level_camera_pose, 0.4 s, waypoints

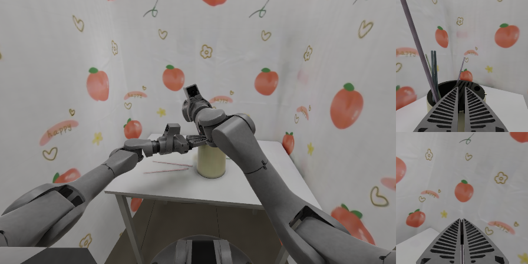R -44 206 694, -26 9 96, 91 -31 28, 2. L 46 387 680, 90 9 43, 43 1 -90, 11. Base. Camera 594, 0 46 89, 100 0 0
R489552423474509596591469528002 L512597420590509543543501410011 B500500500

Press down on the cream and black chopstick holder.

R483532422473508596591470528000 L511598420590509543543501410011
